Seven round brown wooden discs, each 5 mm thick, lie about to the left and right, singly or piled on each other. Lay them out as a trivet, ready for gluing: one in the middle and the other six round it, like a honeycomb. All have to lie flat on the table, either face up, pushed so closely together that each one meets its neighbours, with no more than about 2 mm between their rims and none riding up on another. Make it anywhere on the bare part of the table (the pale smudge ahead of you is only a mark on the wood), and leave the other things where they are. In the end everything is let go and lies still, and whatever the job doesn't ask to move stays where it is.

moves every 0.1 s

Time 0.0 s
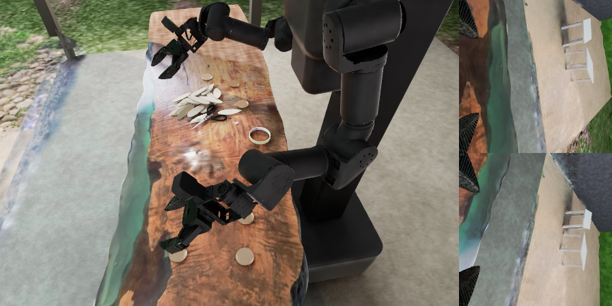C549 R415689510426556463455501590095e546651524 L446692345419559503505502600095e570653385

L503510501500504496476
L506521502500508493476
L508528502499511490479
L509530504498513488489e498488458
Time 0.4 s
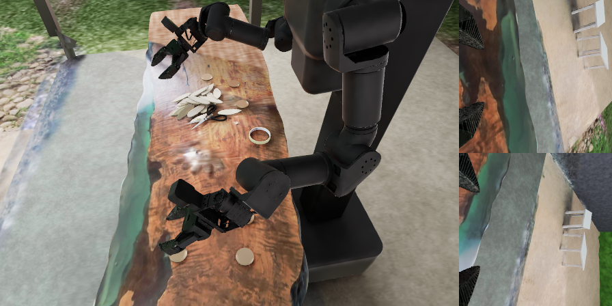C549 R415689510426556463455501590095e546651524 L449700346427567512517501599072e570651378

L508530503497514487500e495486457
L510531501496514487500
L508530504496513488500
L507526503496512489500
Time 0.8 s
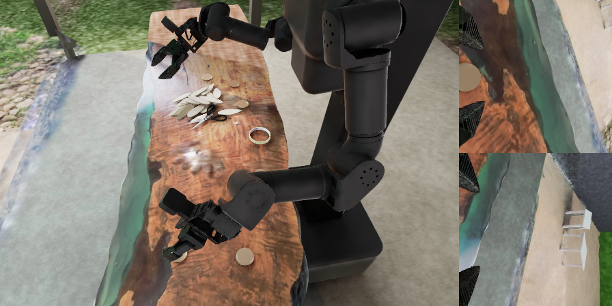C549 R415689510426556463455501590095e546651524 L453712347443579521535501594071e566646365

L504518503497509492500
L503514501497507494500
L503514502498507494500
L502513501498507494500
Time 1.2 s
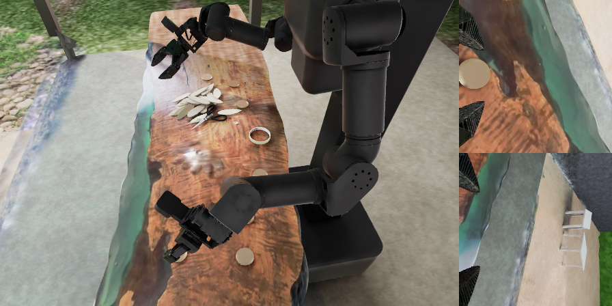C549 R415689510426556463455501590095e546651524 L455719348453585524545500589071e562644360

L501509500498505496500
L501507501498504497500
L502507501498504497500
L501507501498505496500
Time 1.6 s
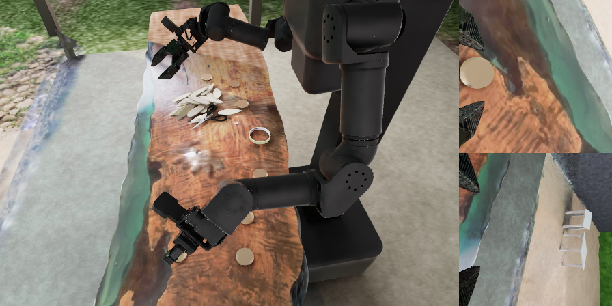C549 R415689510426556463455501590095e546651524 L455722348459588524550500586071e559643358

L500507500498505496500
L499506500498505497500
L500503500499503498500
hold
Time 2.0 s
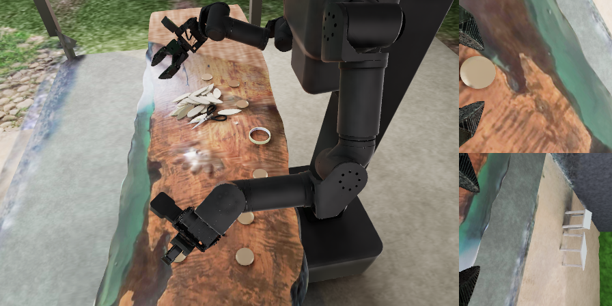C549 R415689510426556463455501590095e546651524 L455724348463590524554500584071e556642357

hold
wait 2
L500503499
L500506499
L500505499
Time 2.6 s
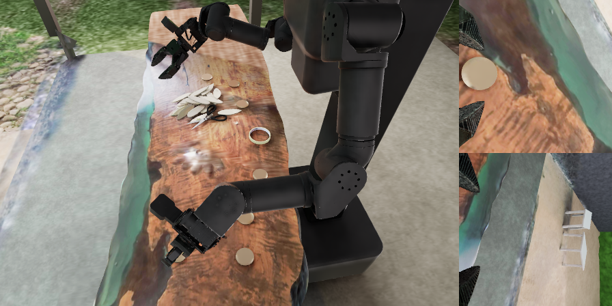C549 R415689510426556463455501590095e546651524 L456725348464590524555499584071e555641357

L499505500
L499506500
L499505501
L499506501
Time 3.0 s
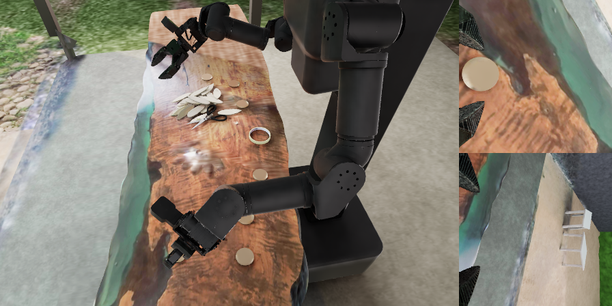C549 R415689510426556463455501590095e546651524 L456727347464590524555499584071e555642357

L498506500
L499505500
L499505500
L499506500
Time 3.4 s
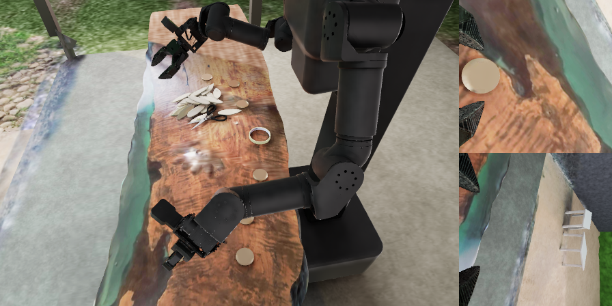C549 R415689510426556463455501590095e546651524 L456729347464590524555500584071e554642357

L499505501
L499505501
L498506501
L499505501
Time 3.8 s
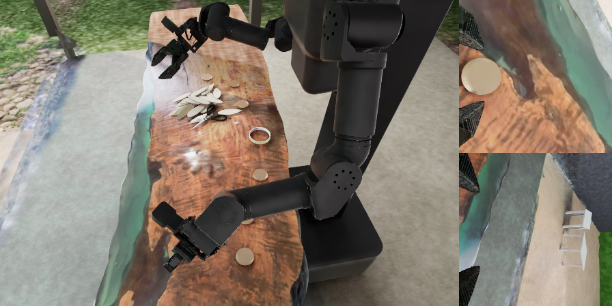C549 R415689510426556463455501590095e546651524 L456732346464590524555499584071e553642358

L499505502
L498506502
L499505502
L499503501
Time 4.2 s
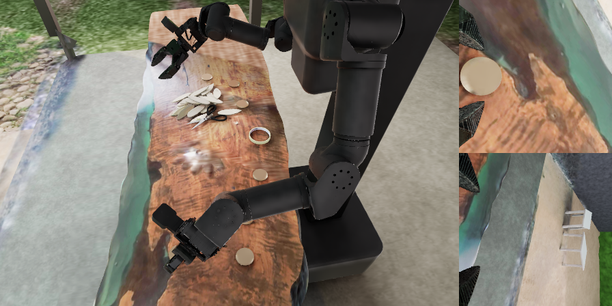C549 R415689510426556463455501590095e546651524 L456733346464590524555499584071e553642358

L499502501
L499502502
L498502502
L498502502
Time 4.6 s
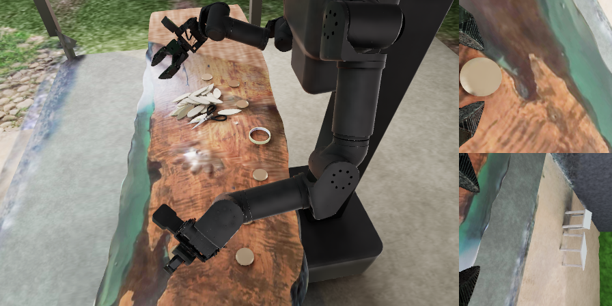C549 R415689510426556463455501590095e546651524 L456734346464590524555500584071e552642358

L499503502
L500500500
hold
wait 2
L500498502
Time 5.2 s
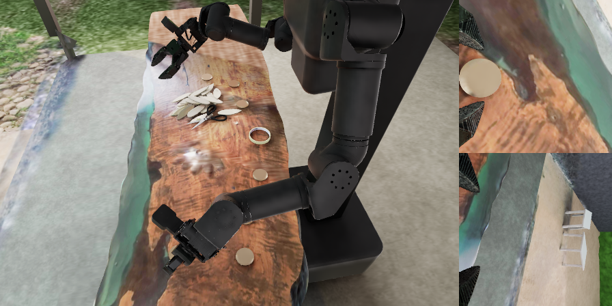C549 R415689510426556463455501590095e546651524 L455734346463590524555500584072e552642358

L500496503
L500495503
L500496502
L500498500500499500468
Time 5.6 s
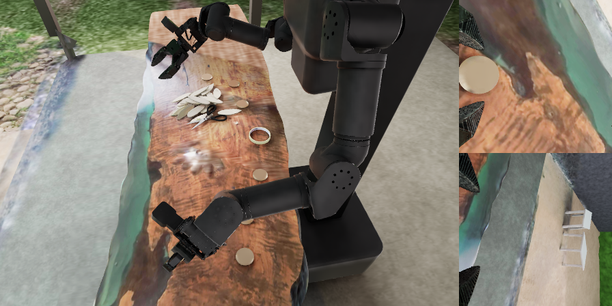C549 R415689510426556463455501590095e546651524 L455733347464590524555499584069e553642358

L500499499500499501468
L500500499500500501474
L500500500500500500488
L500500500500500500488
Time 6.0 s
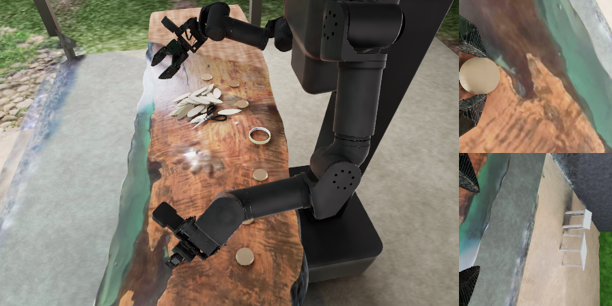C549 R415689510426556463455501590095e546651524 L455732347463590524554500584053e553642358

L500500501500500500488
L499496501
L499491501
L499482500
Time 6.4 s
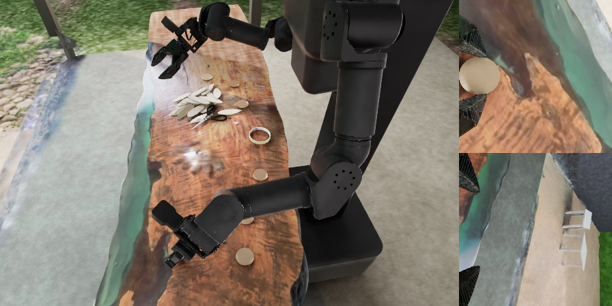C549 R415689510426556463455501590095e546651524 L456730347463590525554499584053e554642358

L500476499
L499483498
L499494499
hold
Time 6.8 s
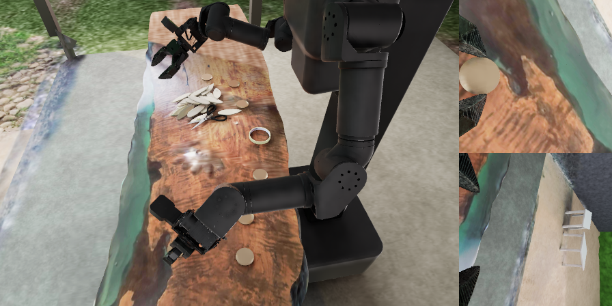C549 R415689510426556463455501590095e546651524 L455725347463590524554500584053e556641357

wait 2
L502493509500501500490
L504486518500502500490
L505487529500504500490
L506491534500504500490
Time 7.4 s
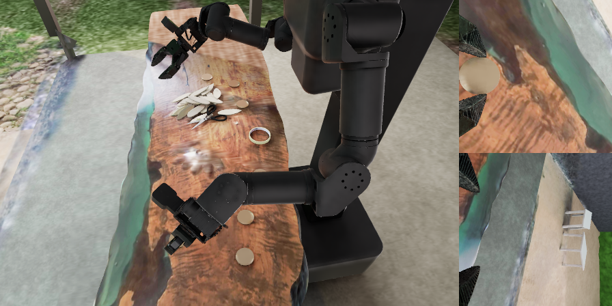C549 R415689510426556463455501590095e546651524 L457720354464590525556500583053e558642357

L508496538500504500490
L508499539500504500490
L508501539500505500490
L507501539500505500490
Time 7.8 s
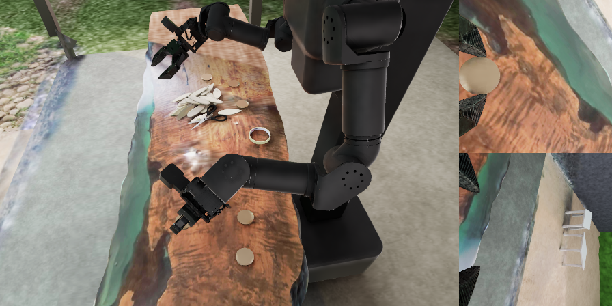C549 R415689510426556463455501590095e546651524 L460720369465590527561500579053e562644361

L507501538500504500490
L507500539501504500490
L507500539501504500490
L507501539500504501490
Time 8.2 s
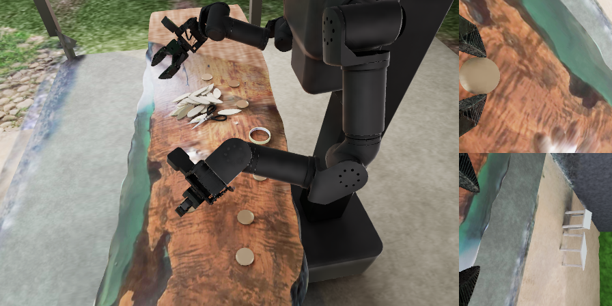C549 R415689510426556463455501590095e546651524 L462719383467590529565500576053e563646365

L508501539500504501490
L509501539500505500490
L507500539500505500490
L506500539501504500490
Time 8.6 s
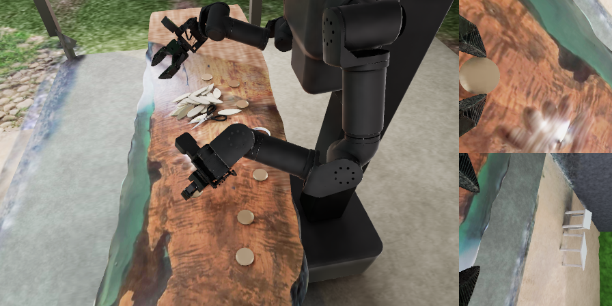C549 R415689510426556463455501590095e546651524 L466720398468590530569500572053e564648369

L506499539501504500490
L506499538500504500490
L506499539500504501490
L505499539500505501490
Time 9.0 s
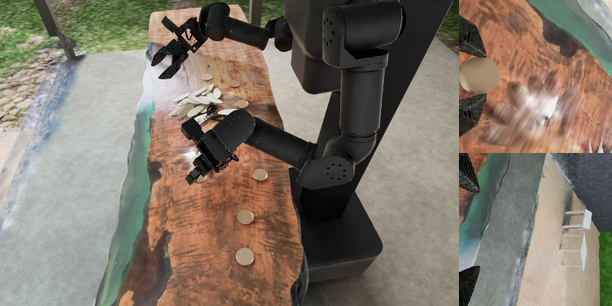C549 R415689510426556463455501590095e546651524 L468720413470590532573500569053e563650374

L506499539500505500490
L506499539500504500490
L505500539501504501490
L506503538501504500490
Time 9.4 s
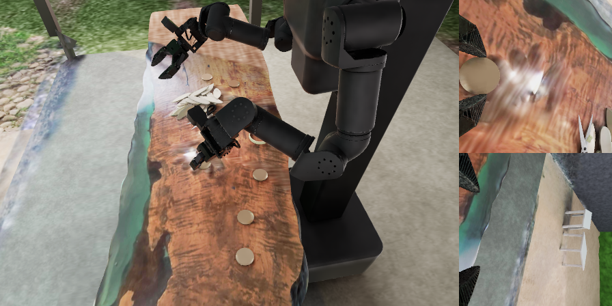C549 R415689510426556463455501590095e546651524 L471720427472590534576500565053e562652379

L506509534500504500490
L505512530500504500490
L504511521500503500490
L502511514
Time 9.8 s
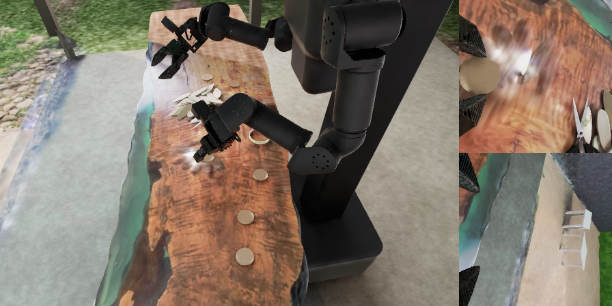C549 R415689510426556463455501590095e546651524 L473724437473590535579499562053e561653384

L501512511499502500490
L503513510e495499498
L502511508500502500490e494499495
L499508503
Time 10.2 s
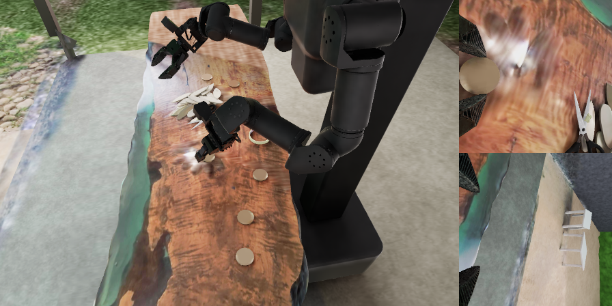C549 R415689510426556463455501590095e546651524 L474728441474590535580499560053e559653385

L499507502500502501490
L500507503
L500508501
L501509500499501499490e495499496
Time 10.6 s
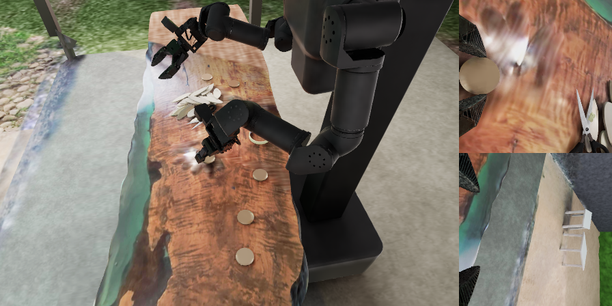C549 R415689510426556463455501590095e546651524 L474731442474590536581500558053e559653385

L500506501e494499494
L498503499
hold
hold
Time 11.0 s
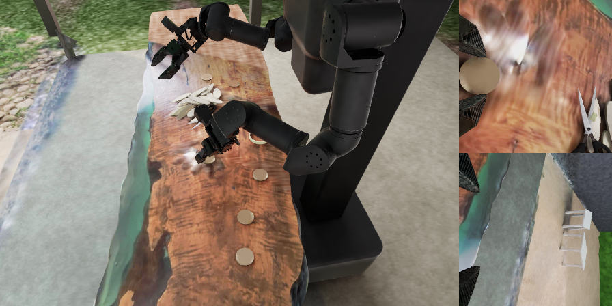C549 R415689510426556463455501590095e546651524 L474732442475590536581499558053e558653384

hold
L500501499500500501514
L500501499500500500507
L501501499500500500505
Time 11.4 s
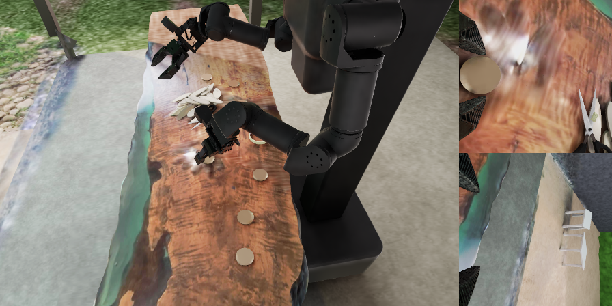C549 R415689510426556463455501590095e546651524 L474732442475590536582500558060e558653384

hold
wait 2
L500494499
L501488498
L503480493500499500511
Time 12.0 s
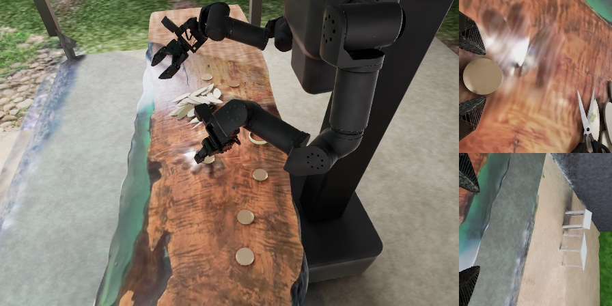C549 R415689510426556463455501590095e546651524 L474729441474590535581500558061e559652382

L505476488500497500511
L507478481501496500509
L509481475501496500500
L511487469500495500500
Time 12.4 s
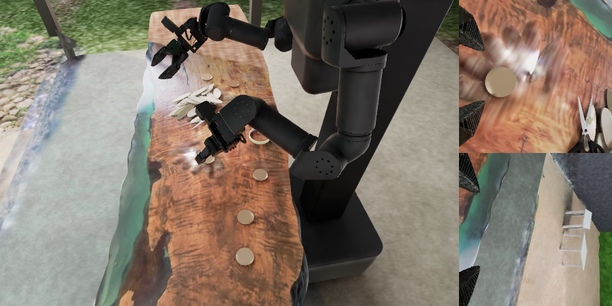C549 R415689510426556463455501590095e546651524 L476721432472590534578500563070e563651377

L511491469500495500500
L513496468500495499500
L513499467500495499500
L513500467500495500500
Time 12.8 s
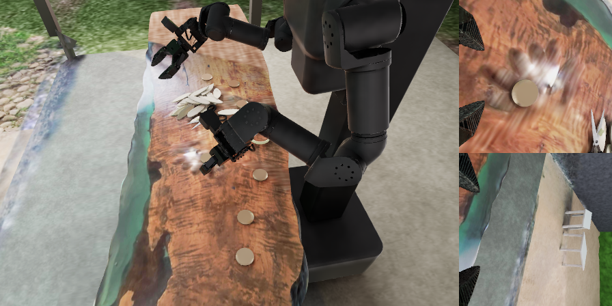C549 R415689510426556463455501590095e546651524 L481720420470590532574500568070e571649371

L513500466500495500500
L512501466500495500500
L512501466500495500500
L512500466500495499500
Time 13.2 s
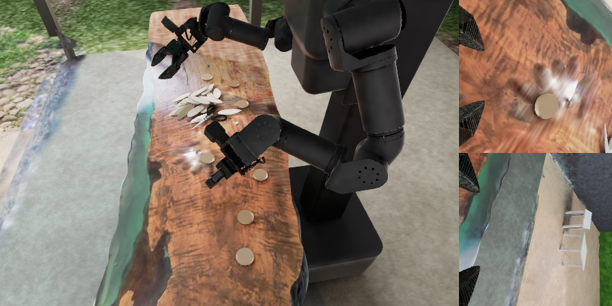C549 R415689510426556463455501590095e546651524 L485720406468590530569500572070e581645367

L513500465500495499500
L512500466500495500500
L513501466500495500500
L513500466500495500500
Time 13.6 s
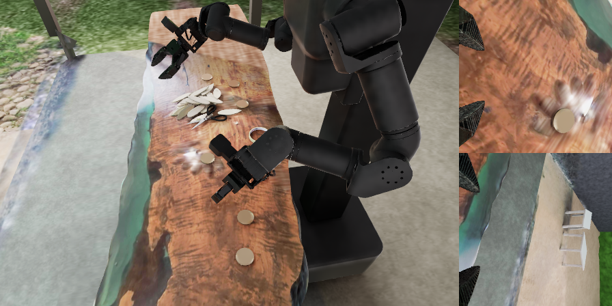C549 R415689510426556463455501590095e546651524 L490720393466590528564500577070e588641364

L513500465500495500500
L513500466500495500500
L513501465500495499500
L514501465500494499500
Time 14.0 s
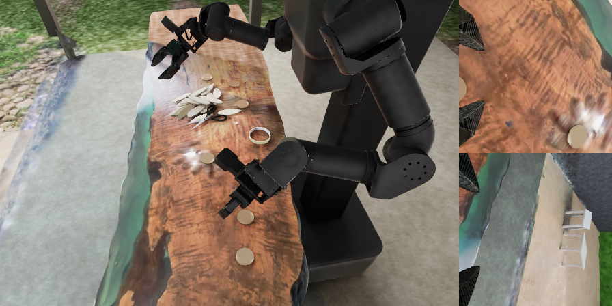C549 R415689510426556463455501590095e546651524 L494719380464589526559500581070e595637362

L513501464499494499500
L514502466500495499500
L513501466500495500500
L514501464500495500500
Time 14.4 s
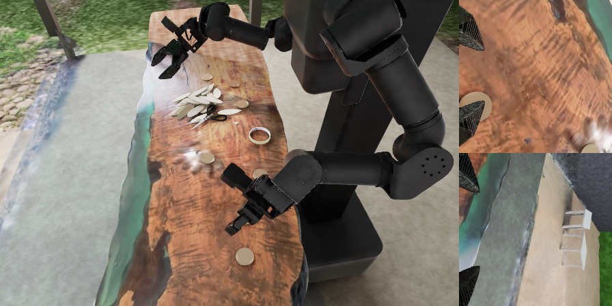C549 R415689510426556463455501590095e546651524 L498719368462590524554501584071e600634362

L514501465500495499500
L513503466500495499500
L511503471500495499500
L509503479500496499500
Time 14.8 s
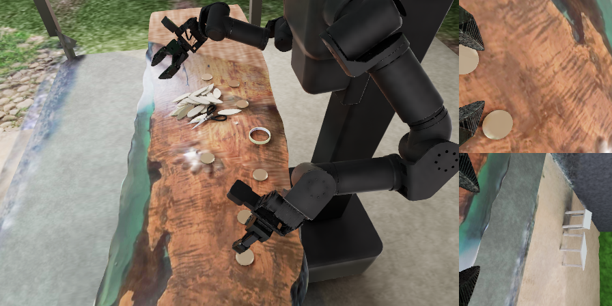C549 R415689510426556463455501590095e546651524 L503720355461590521548500588071e603631361

L507503484500497500500
L506504486
L507504487501497500500
L505503489
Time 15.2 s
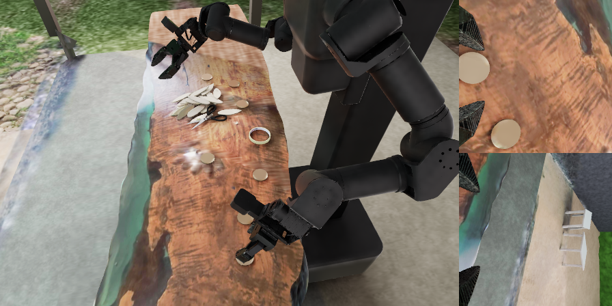C549 R415689510426556463455501590095e546651524 L505721349460590520545501589071e604631362

L504503492
L503502496
L502503496500499499500
L502504496500498499500
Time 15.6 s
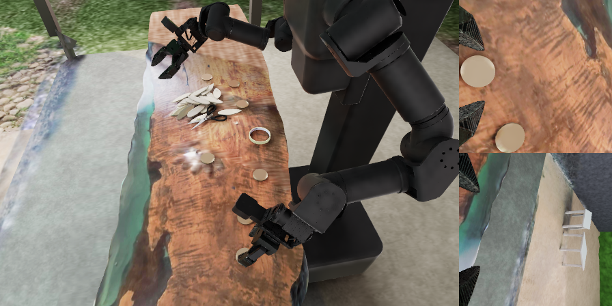C549 R415689510426556463455501590095e546651524 L506722347460590519544500590071e604631362

L502505495
L502505495500498500500
L501503497
hold
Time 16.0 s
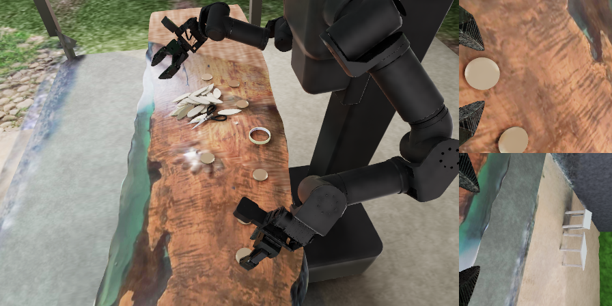C549 R415689510426556463455501590095e546651524 L507724345461590518542500591071e604631362

hold
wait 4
L498505499
L497510498
L498514500
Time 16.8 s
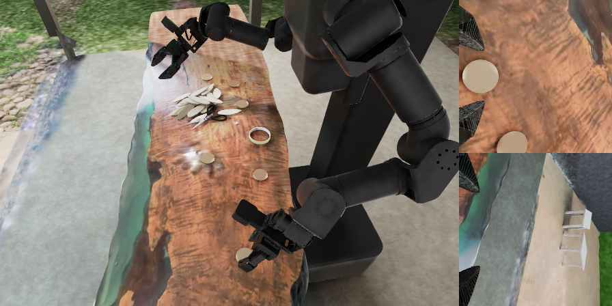C549 R415689510426556463455501590095e546651524 L506726344460590518542500591071e603632362

L499516500
L500514501
L501512502
L500508502
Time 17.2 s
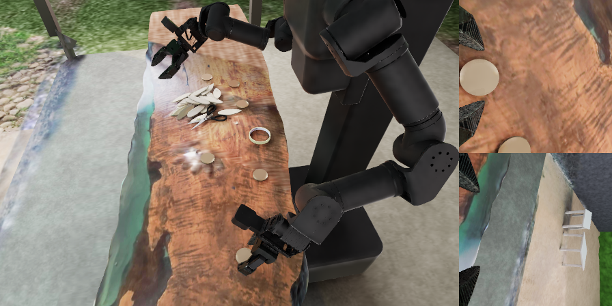C549 R415689510426556463455501590095e546651524 L506731344460590518542500591071e601634362

L501506501
L500504501
L501503501
L500501502500501500469
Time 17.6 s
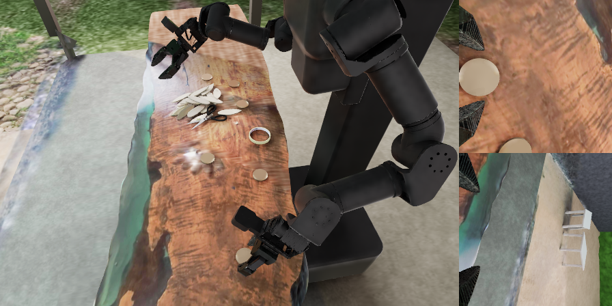C549 R415689510426556463455501590095e546651524 L505732344460590518542500591068e600634363

L500501501500500500469
L501501501500500500475
L501501501500500500488
L502501501500500500488
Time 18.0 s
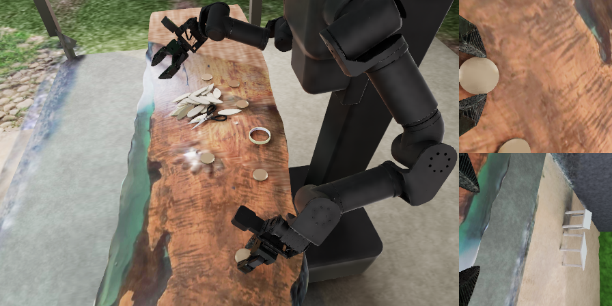C549 R415689510426556463455501590095e546651524 L505732344459590518542500591053e600634363

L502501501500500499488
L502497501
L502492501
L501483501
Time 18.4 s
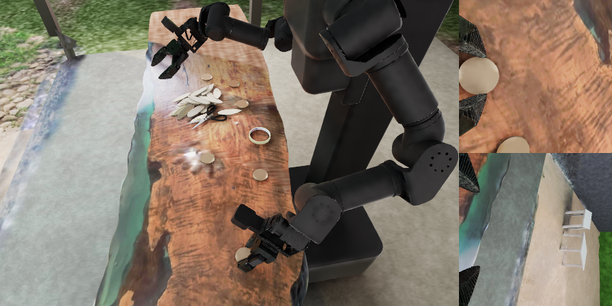C549 R415689510426556463455501590095e546651524 L505731345460590518541500591053e601634363

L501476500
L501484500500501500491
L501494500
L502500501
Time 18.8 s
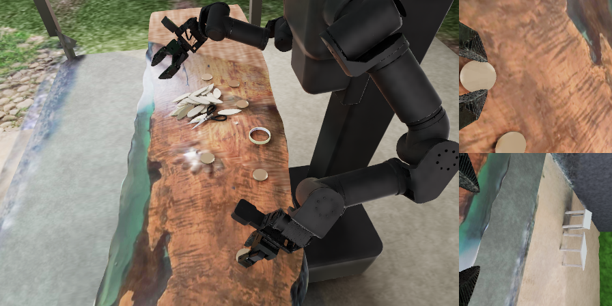C549 R415689510426556463455501590095e546651524 L505725344460590518542500591040e603632362

L500500500
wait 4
L502505501500500500531
L503509501500500500531
L503513501500500500525
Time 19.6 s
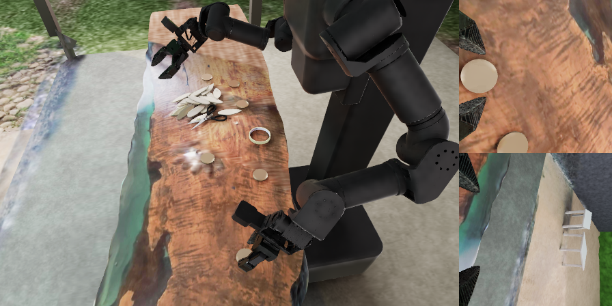C549 R415689510426556463455501590095e546651524 L506727344460590518542500591065e602632362

L502514501500500500510
L502513501
L501511501
L500508500
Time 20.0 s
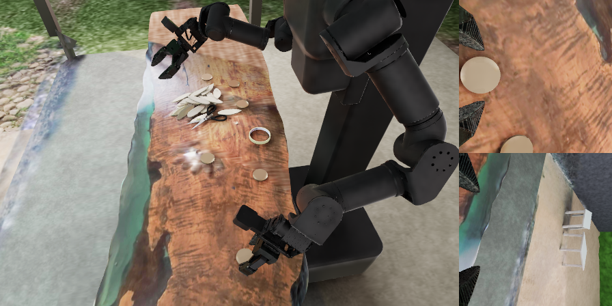C549 R415689510426556463455501590095e546651524 L506731344460590518542500591071e601633363

L499506500
L499503500
hold
L500501501500500500469
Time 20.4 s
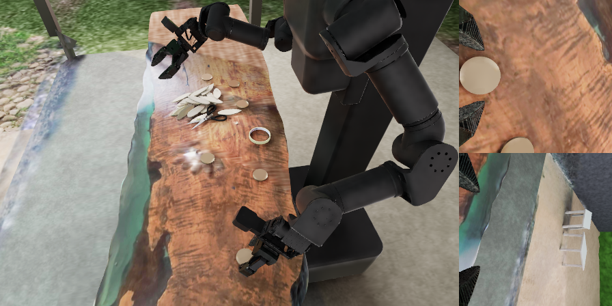C549 R415689510426556463455501590095e546651524 L506732344460590518542500591068e601634363

L500501501500500500469
L500501500500500500475
L500501500500500500488
L501501500500500500488
L501501500500500500488
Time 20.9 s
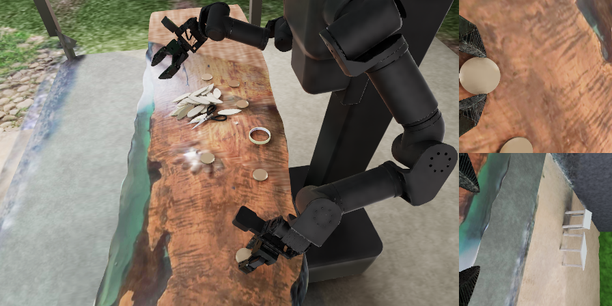C549 R415689510426556463455501590095e546651524 L506732344460590519542500591053e601634363

L501497500
L501492500
L501482500
L501476499
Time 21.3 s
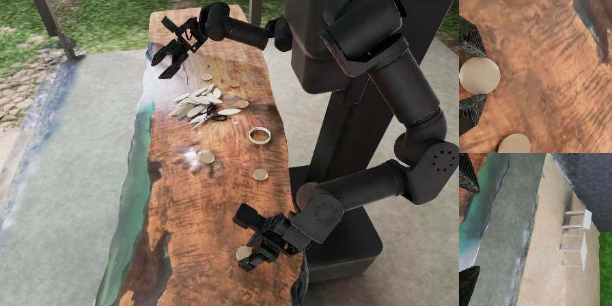C549 R415689510426556463455501590095e546651524 L506728345460590519542500591053e602633363

L500483499
L501494499
hold
hold
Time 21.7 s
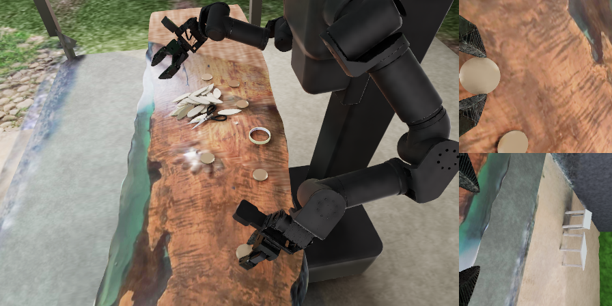C549 R415689510426556463455501590095e546651524 L506725344460590519542500591053e603632362

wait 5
L498492509
L496485518
L494487528500501500490
L495492534500502500490
